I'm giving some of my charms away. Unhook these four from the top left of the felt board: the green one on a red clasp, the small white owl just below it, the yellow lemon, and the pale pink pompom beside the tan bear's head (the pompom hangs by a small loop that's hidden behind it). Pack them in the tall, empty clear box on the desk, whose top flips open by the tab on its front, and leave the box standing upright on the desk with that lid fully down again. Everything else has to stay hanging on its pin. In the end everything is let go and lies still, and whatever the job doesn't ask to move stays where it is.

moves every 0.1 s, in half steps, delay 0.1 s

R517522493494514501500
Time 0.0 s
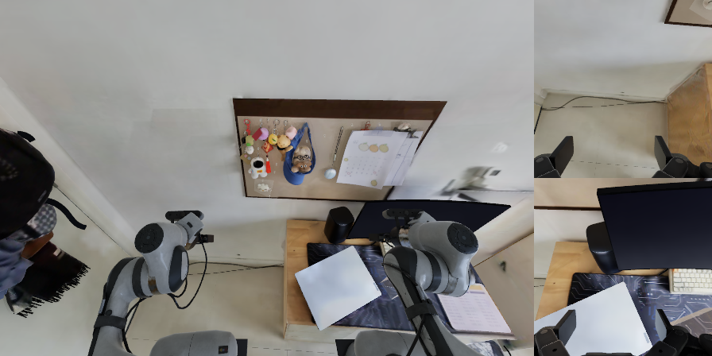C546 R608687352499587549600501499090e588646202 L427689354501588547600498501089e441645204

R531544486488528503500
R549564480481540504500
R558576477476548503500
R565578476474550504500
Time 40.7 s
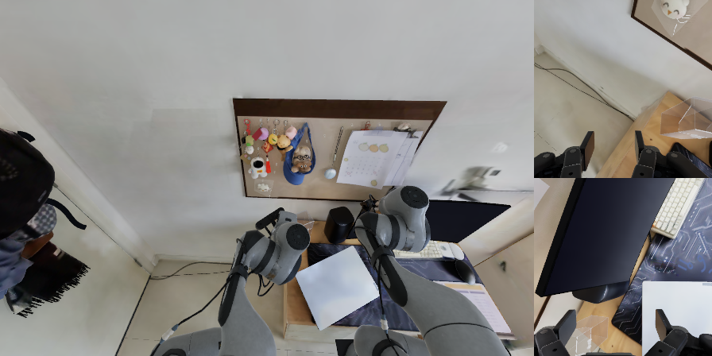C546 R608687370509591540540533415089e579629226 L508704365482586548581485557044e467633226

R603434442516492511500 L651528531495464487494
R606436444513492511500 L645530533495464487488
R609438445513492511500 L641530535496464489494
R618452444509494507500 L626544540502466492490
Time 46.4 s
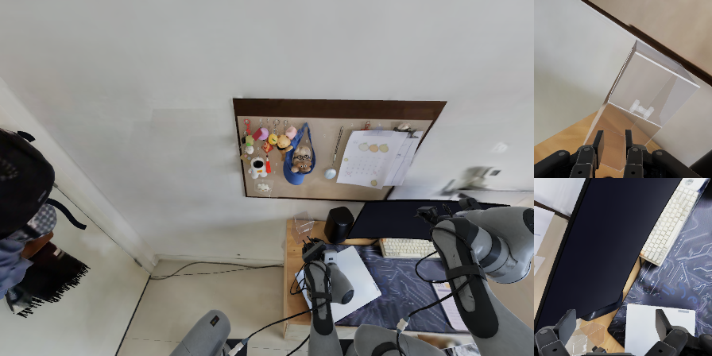C546 R641673354500587549541545421089e583633217 L547756389471536589578456544027e515695232

L497508530
L503508524e510494524
L505508525e511490526
L505508525
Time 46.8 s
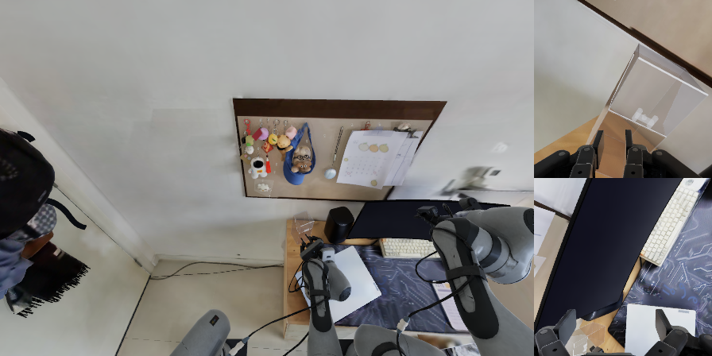C546 R641673354500587549541545421089e583633216 L545756392470535589578455544027e516696234

L506508526
L508508521
L512508516
L514508512
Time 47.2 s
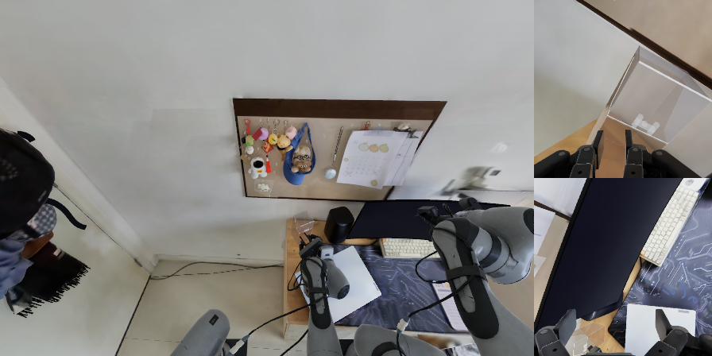C546 R641673354500587549541545421089e583633216 L544755394470535589578455544027e516696235

L515508510
L515508510
L515508510
L515508510
L515508510
L512510509
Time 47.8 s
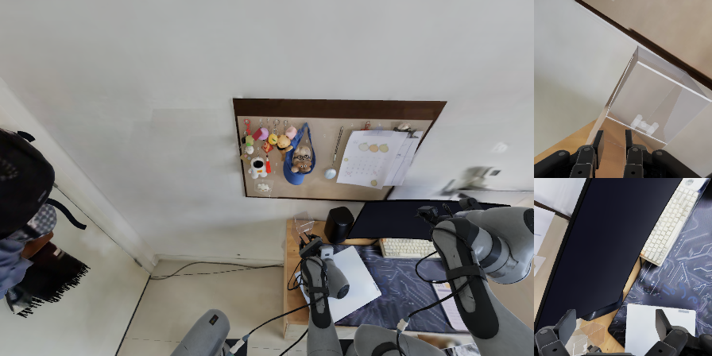C546 R641673354500587549541545421089e583633216 L544755394471534589579456543027e516696236

L509510507
L505508501
L503506498
L501502495
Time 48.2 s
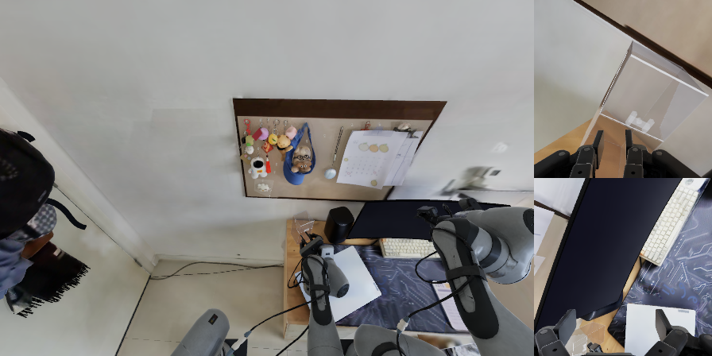C546 R641674354500587549541545421089e583633216 L546756396472534590579456542027e517696237

L499502494
L499500494
L499500494
L499500494
L499500494
L499500494
L499502494
L499502494
L497502495
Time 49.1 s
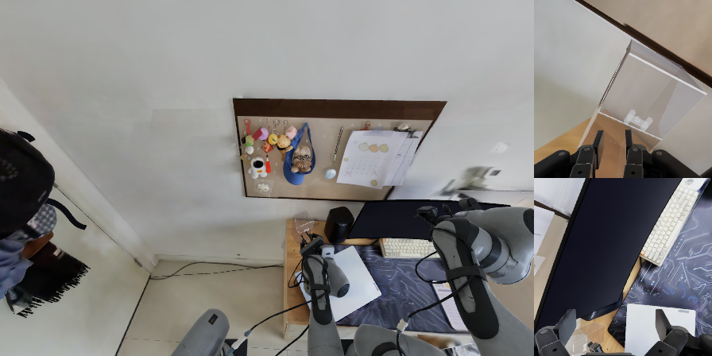C546 R641674354500587549541545421089e583634216 L546756396472535589579456542027e517695238

L495502496
L494502497
L494502497
L491492501
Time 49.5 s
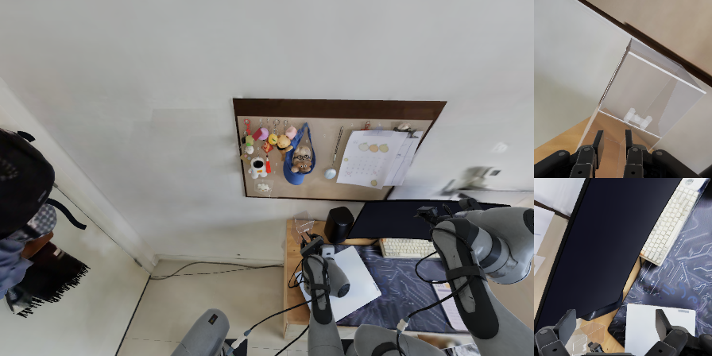C546 R641674354500587549541545421089e583634216 L546757395472535589579456542027e517694238

L490482503
L491472501501502502500
L493464500501506502500
L496458493501516502500
L497456488499524503500
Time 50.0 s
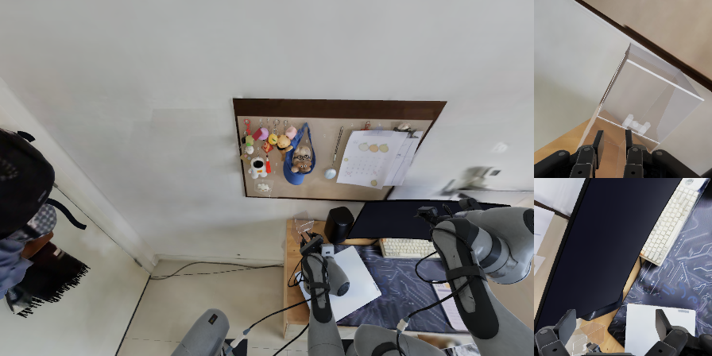C546 R641674354500587549541545421089e583634216 L546754396474536590579455541027e517692238

L494450485500534504500
L492446482500542504500
L487442482500544504500
L485442483500542504500
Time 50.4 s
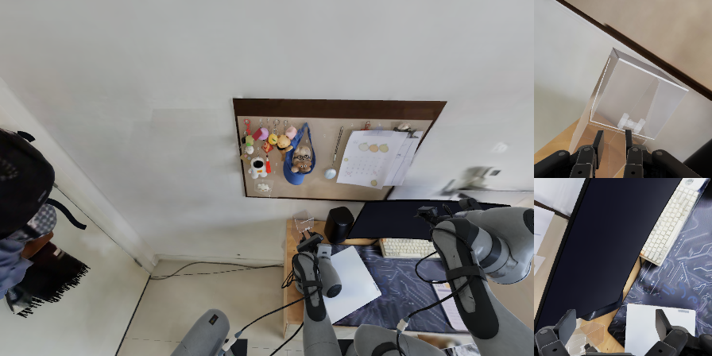C546 R641674354500587549541545421089e583634216 L547749396492536593586455525027e516687237

L490438483500536504500
L495436484502532503500
L507426484502524503508
L514418485502518503508
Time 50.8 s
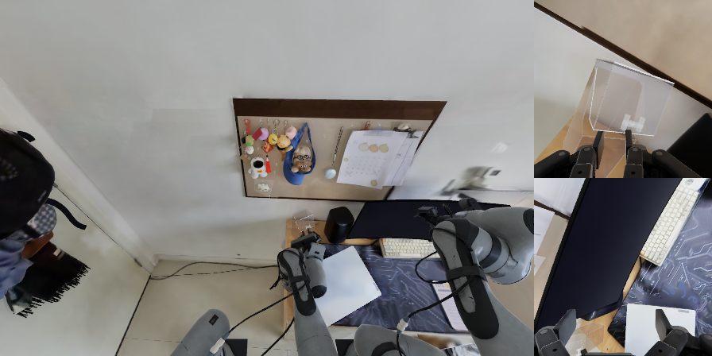C546 R641674354500587549541545421089e583634216 L547742394508536593589455510028e515681237

L518410494502512503515
L518406499502508503508
L511408510498504504513
L504412519493502504506
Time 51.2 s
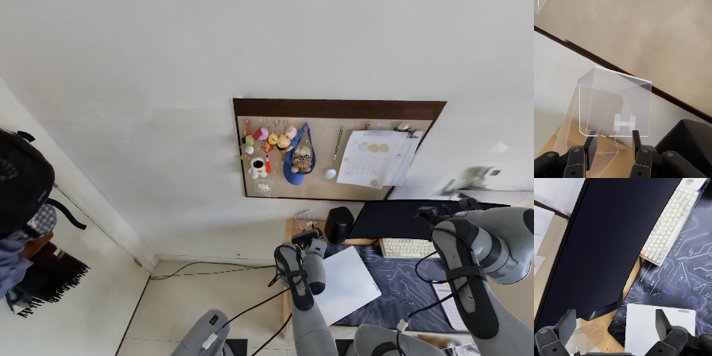C546 R641674354500587549541545421089e583634216 L550731394512536593589456506044e512672239

L496416528489502504508
L495418535484502505500
L495428543484502505500
L494438545484500505500
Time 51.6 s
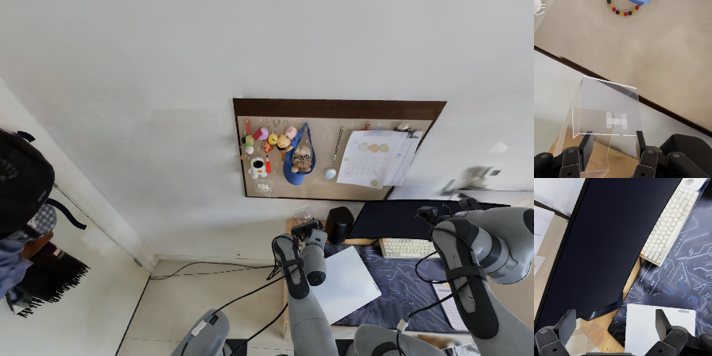C546 R641674354500587549541545421089e583634216 L548722398511541590590457508052e508659244

L494448545486502504500
L496452544488502503500
L498458543490502503500
L498462540493502504500
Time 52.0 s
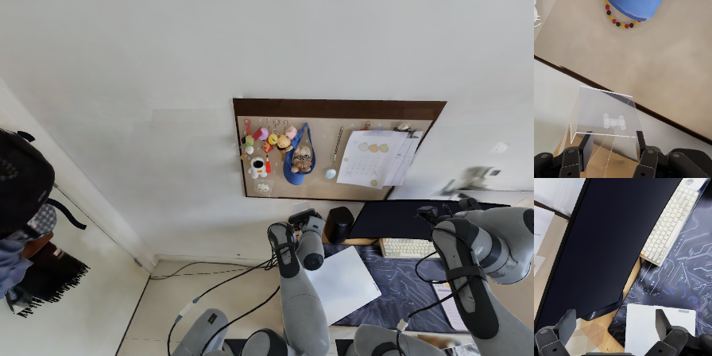C546 R641674354500587549541545421089e583634216 L545717404511548587590458512052e502647252

L500468535
L505476525
L508480521
L509482520
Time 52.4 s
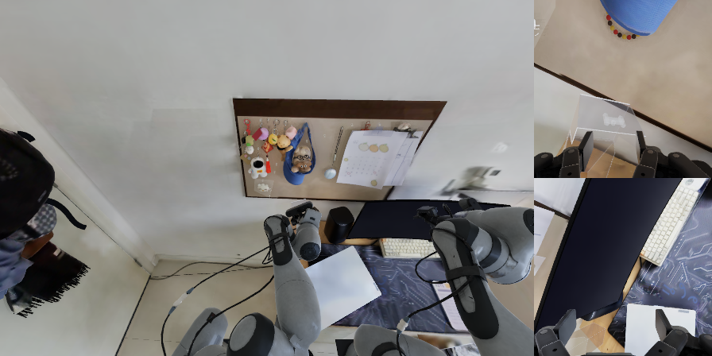C546 R641674354500587549541545421089e583634216 L543714407512550586590458513052e499642257

L509480523500500504500
L508478525
L508476525499502505500
L511478522
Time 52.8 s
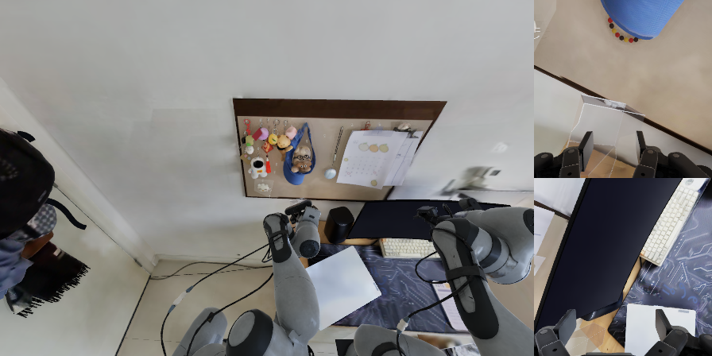C546 R641674354500587549541545421089e583634216 L542714410511551585590459513052e498642259

L512480516
L513482511
L514484508
L516484507
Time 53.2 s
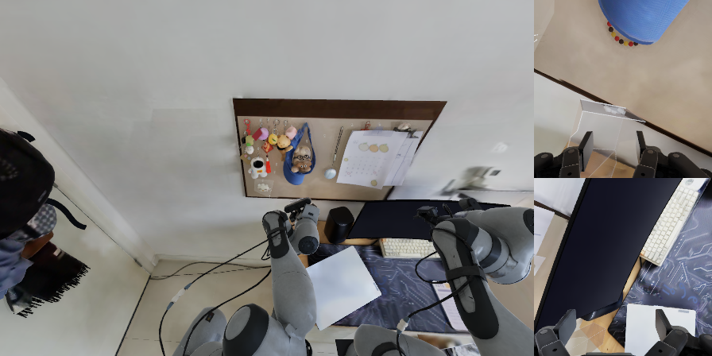C546 R641674354500587549541545421089e583634216 L542713411511552585590459513052e497640261

L516484507
L514484508
L514484508
L514484508
L512484509
L512484509
L511484507
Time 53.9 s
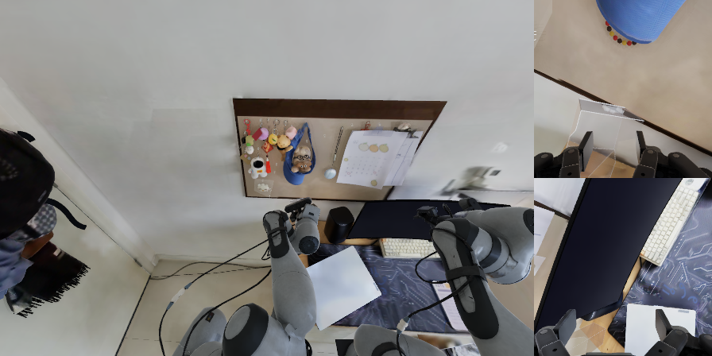C546 R641674354500587549541545421089e583634216 L542713411511552585590459513052e497640261

L509488507
L509490507
L508490505
L508490505
L506490506
L506490506
L506490506
L508490505
L508490505
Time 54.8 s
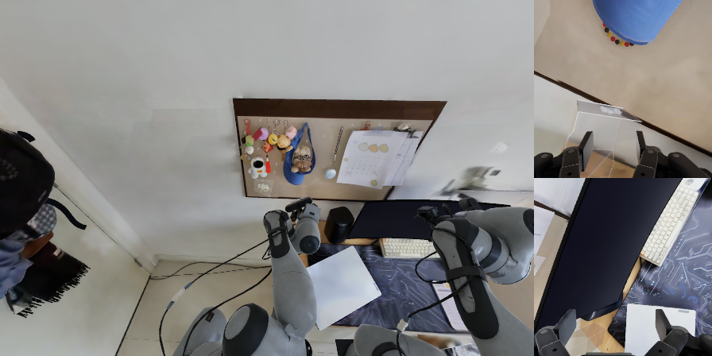C546 R641674354500587549541545421089e583634216 L543713411511552585591460513052e497640261

L506490506
L506492506
L505492504
L505494504
L505494504
L508480479
L510468454
L496442438500502504500
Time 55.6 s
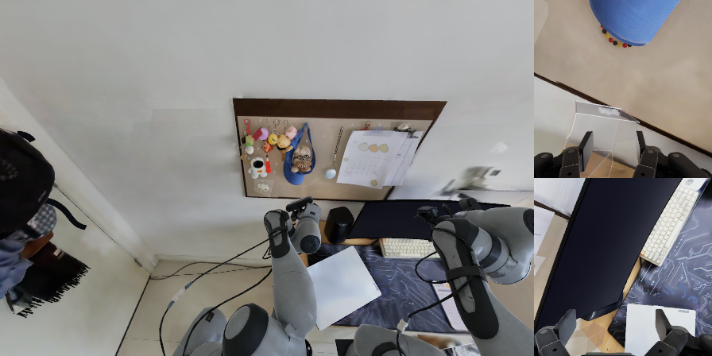C546 R641674354500587549541545421089e583634216 L544711410511551585591460512052e495639259

L479426429497504506500
L445410442493506511500
L420404459489510516500
L406402474484514516500
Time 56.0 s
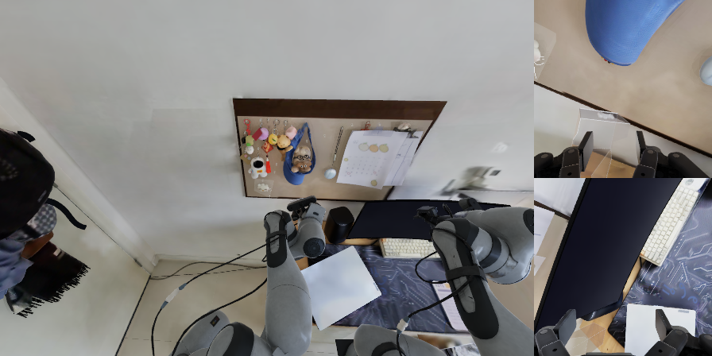C546 R641674354500587549541545421089e583634216 L539696403508551586593466511052e485633251

L406404483481516516500
L414408488481518516500
L425406491483518515500
L433396498487516513500
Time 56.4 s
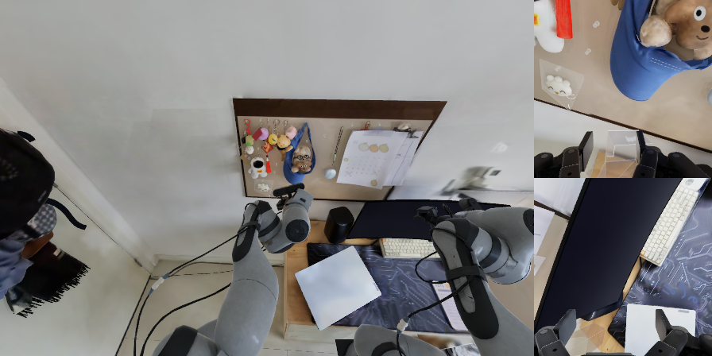C546 R641674354500587549541545421089e583634216 L522681403508558581597477507052e466624250

L440378501490512511500
L446360507493510509491
L450348509496510505491
L450344513498510504488
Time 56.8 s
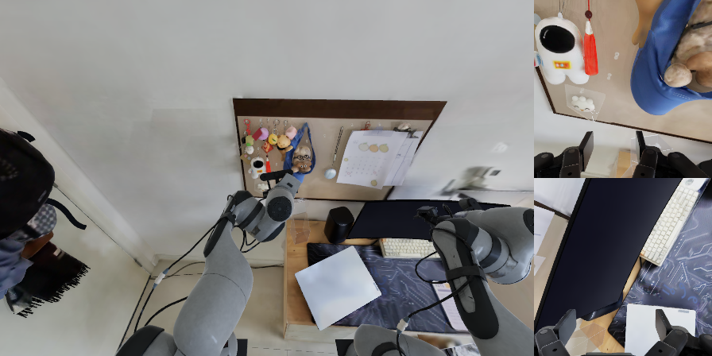C546 R641674354500587549541545421089e583634216 L509667406506564577599486504043e455620250

L450342513498510504500
L450342513498510504493
L453340514497512502500
L456340517497512502492
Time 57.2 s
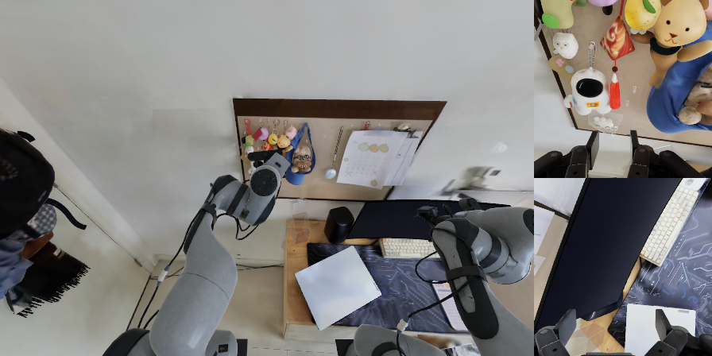C546 R641674354500587549541545421089e583634216 L496648409504566575600492502035e451620251

L458340520496512500495
L460342531496514500491
L462344539496514500495
L466354560496514500495
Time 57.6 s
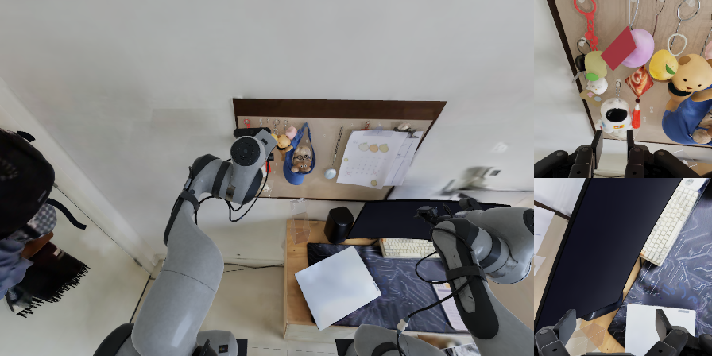C546 R641674354500587549541545421089e583634216 L484629413502569572600498499026e448619257

L470360578497514499500
L475374603497514499500
L478384620499514498500
L494410592501510497500
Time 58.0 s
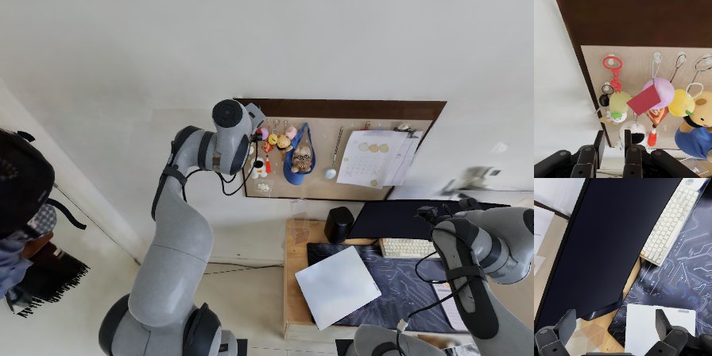C546 R641674354500587549541545421089e583634216 L476616425502572569600502495026e447618272

L510428557504508495500
L523442519507506496500
L527442491508506498500
L523442477506504499500
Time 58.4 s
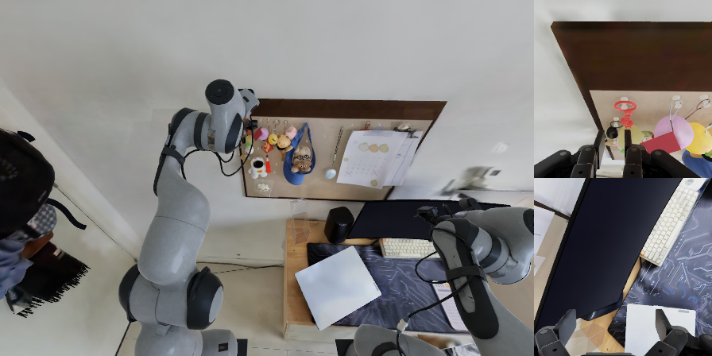C546 R641674354500587549541545421089e583634216 L474614436504573568600500494026e445620285

L521444473506504499500
L521448476506504499500
L520452479506504499500
L521454481506504499500
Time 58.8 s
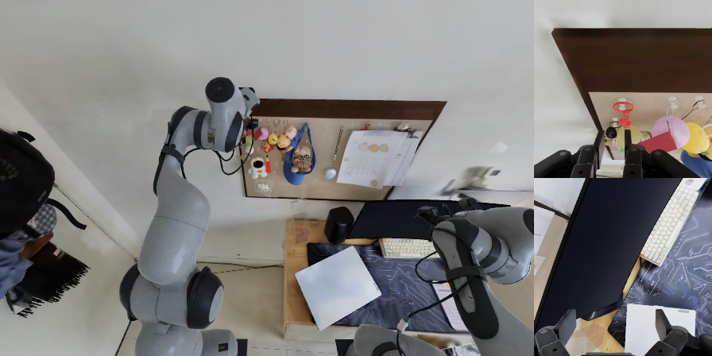C546 R641674354500587549541545421089e583634216 L474613435504573568600501493026e445620286

L521454481506504499500
L521454481508504498500
L519452482508504498500
L519452482508504498500
L519452482508504498500
L519452482508504498500
L519452482508504498500
L518458483506504499500
L511472484
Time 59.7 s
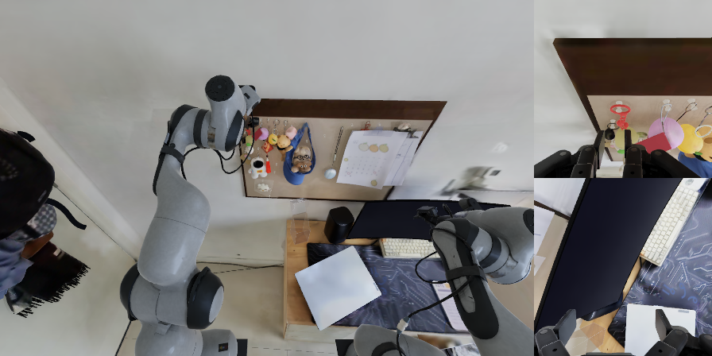C546 R641674354500587549541545421089e583634216 L476609434505571570600500492026e446620286

L506488487
L502498487
L502500487
L502500487
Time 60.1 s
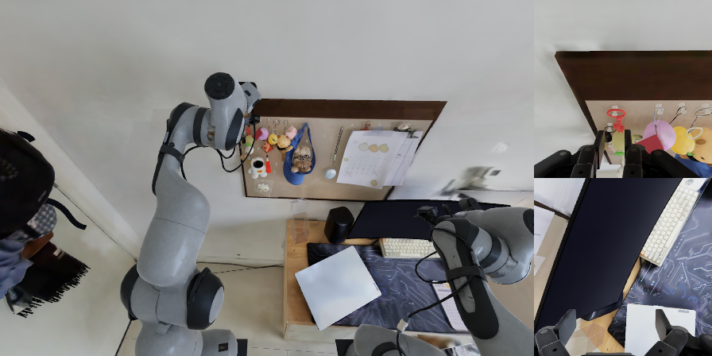C546 R641674354500587549541545421089e583634216 L477607434506570571600500492026e446620286

L502500487
L500500488
L500500488
L503514505
L505526516
L506534526
L506532526
L505530532
L505524532
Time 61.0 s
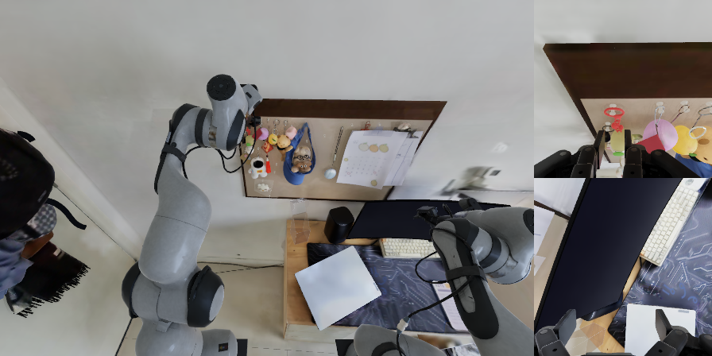C546 R641674354500587549541545421089e583634216 L477611436506572569600500491026e446621287

L504522530
L505520527
L505518527
L504518526
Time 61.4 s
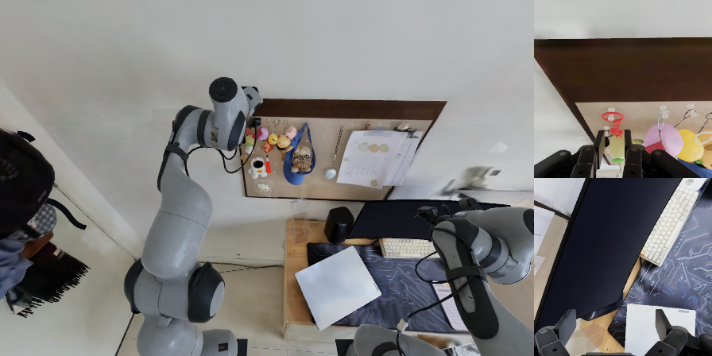C546 R641674354500587549541545421089e583634216 L477614439506572569600501491026e445621289

L504518526
L504516523
L504512519
L505508516
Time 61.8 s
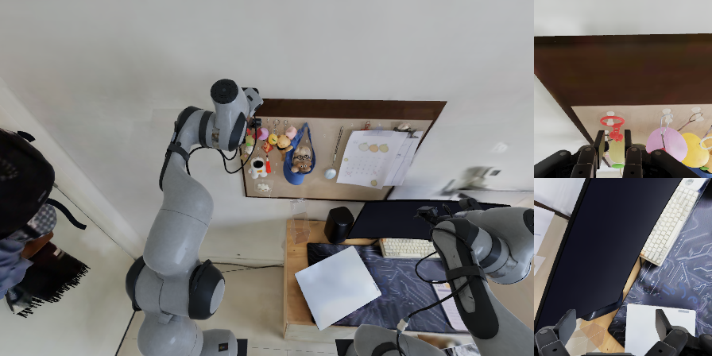C546 R641674354500587549541545421089e583634216 L478616441506572569600501491026e445622290

L503504512
L503504512
L503504512
L503504512
L504504511
L504504511
L503504510
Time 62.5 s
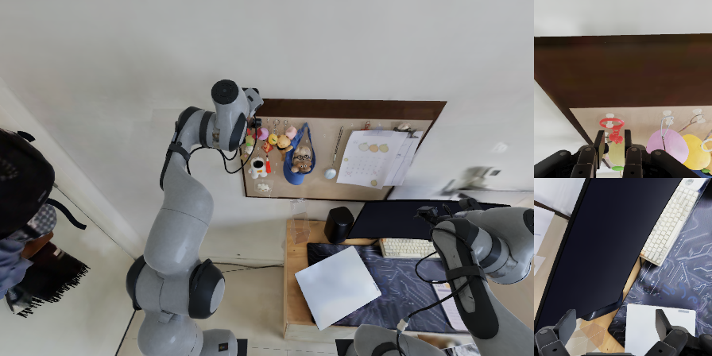C546 R641674354500587549541545421089e583634216 L478616441506572570600501490026e445622291

L502504508
L501504506
L501504506
L501504506
L501504506
L501504506
L501504506
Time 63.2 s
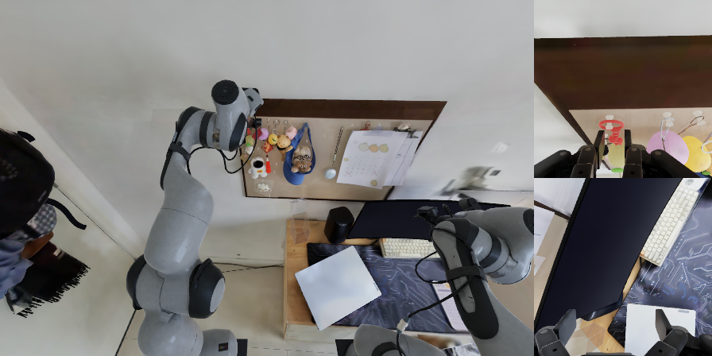C546 R641674354500587549541545421089e583634216 L478616442506571570600501491026e445622291

L502504503
hold
hold
hold
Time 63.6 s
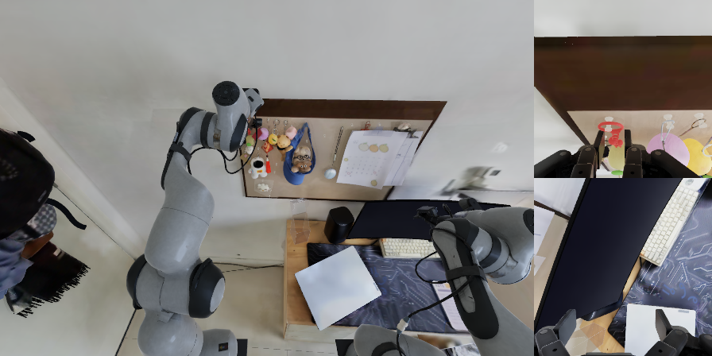C546 R641674354500587549541545421089e583634216 L478616442506571570600500491026e445622291

hold
L500502500500498500474
L500502500500498500474
L500500500500498500476
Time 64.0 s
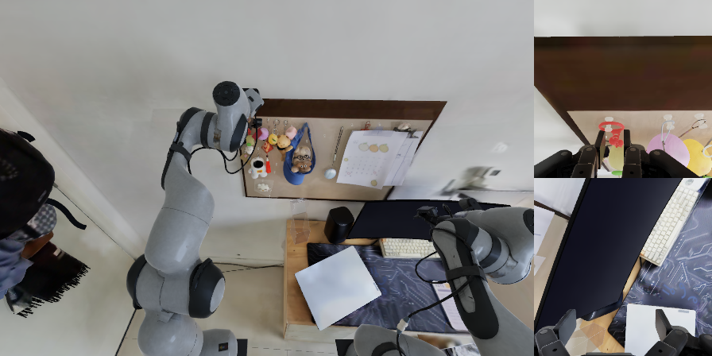C546 R641674354500587549541545421089e583634216 L478616442505571570600500492008e445622291

L500500500500500500492
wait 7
L500492500
L500484500
L500484500
L500484500
